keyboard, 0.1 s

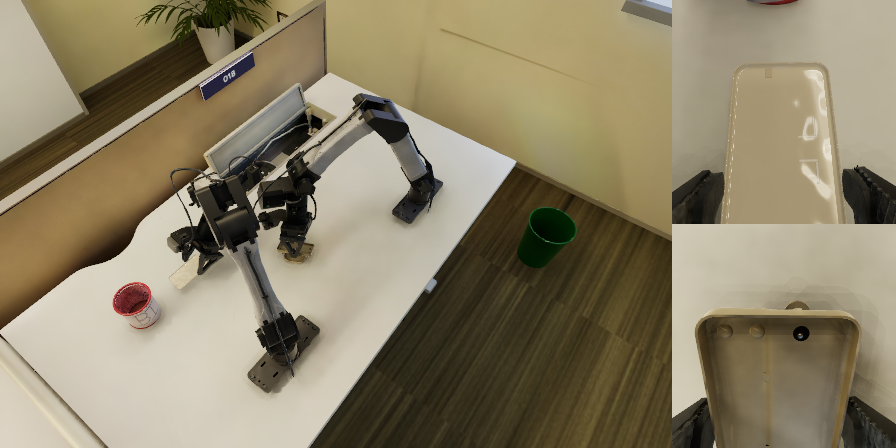R -109 1061 700, -5 92 -38, 17 39 91, 52. L -386 1058 644, -43 74 -52, -74 4 67, 54. Camera 1095, 0 81 59, 100 0 0

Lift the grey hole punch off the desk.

R> x11 L> f4 x19
